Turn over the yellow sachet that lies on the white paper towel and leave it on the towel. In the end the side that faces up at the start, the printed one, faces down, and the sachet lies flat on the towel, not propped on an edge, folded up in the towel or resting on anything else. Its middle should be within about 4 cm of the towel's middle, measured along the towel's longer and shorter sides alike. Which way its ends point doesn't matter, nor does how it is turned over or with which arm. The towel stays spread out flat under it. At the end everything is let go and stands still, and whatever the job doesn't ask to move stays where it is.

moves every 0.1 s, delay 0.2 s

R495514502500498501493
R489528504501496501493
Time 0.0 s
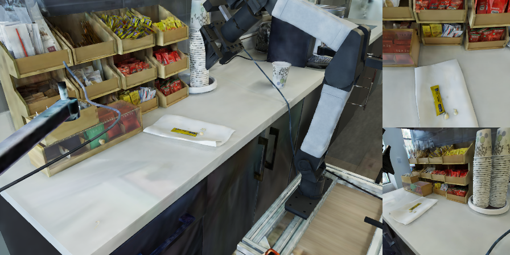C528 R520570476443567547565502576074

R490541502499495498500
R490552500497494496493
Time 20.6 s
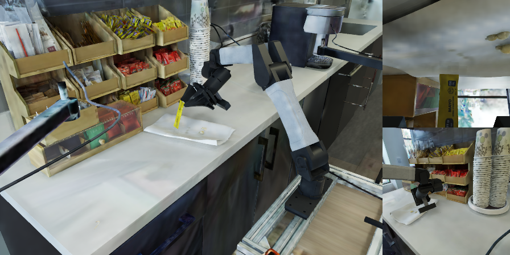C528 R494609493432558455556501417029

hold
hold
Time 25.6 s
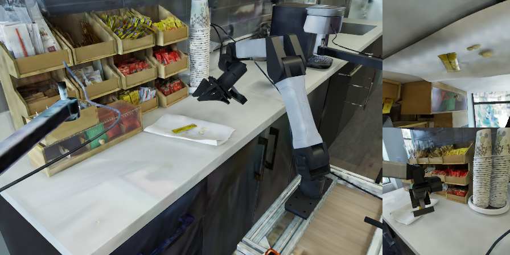C528 R506605500429563468540498408041

hold
hold
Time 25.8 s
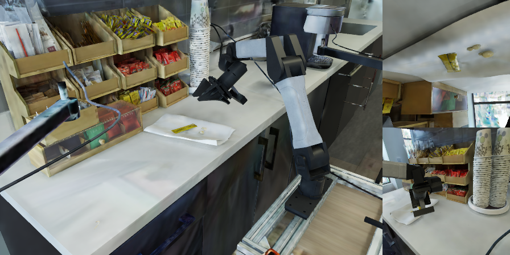C528 R506605500429563468540498408041

hold
hold
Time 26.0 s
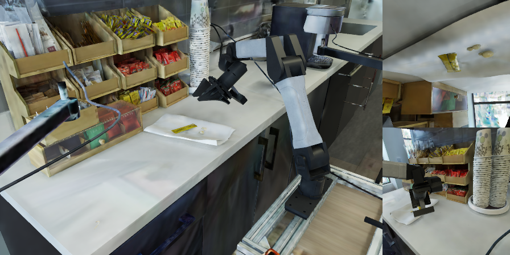C528 R506605500429563468540498408041

hold
hold
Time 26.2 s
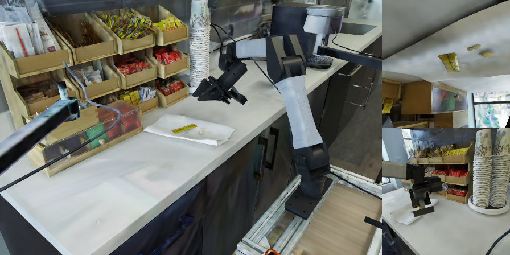C528 R506605500429563468540498408041

hold
hold
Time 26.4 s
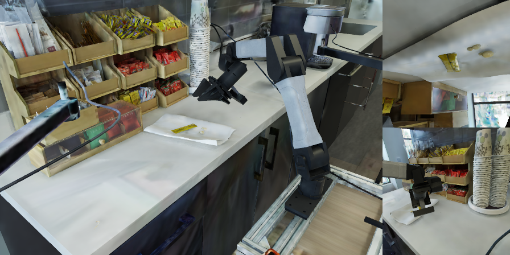C528 R506605500429563468540498408041

hold
hold
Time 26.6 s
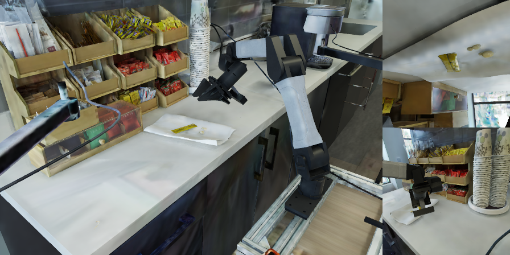C528 R506605500429563468540498408041

hold
hold
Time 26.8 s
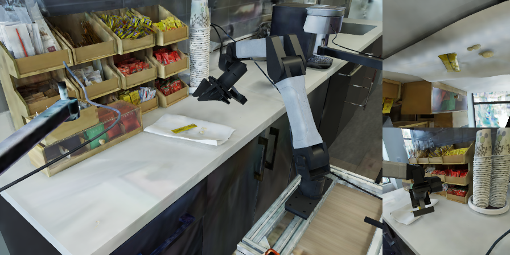C528 R506605500429563468540498408041

done
